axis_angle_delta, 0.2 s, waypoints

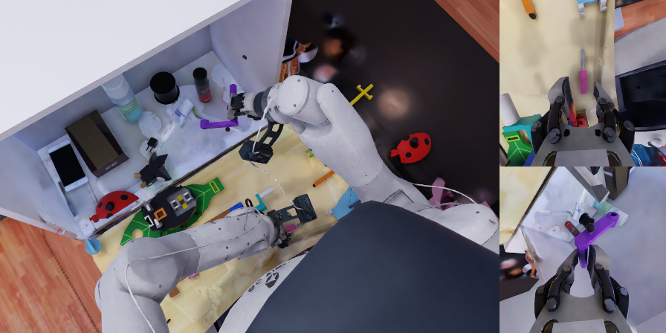R 490 -165 282, 56 33 -76, 42 68 60, 16. L 218 -146 24, -11 -49 -86, -98 22 0, 40. Camera 131 39 1150, 25 -17 -95, -57 -82 0

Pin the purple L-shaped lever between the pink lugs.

right gripper: 0.0
left position: -0.1 -0.4 -1.0; rotation: 0.33 -0.47 -0.82 0.5; gripper: 4.1
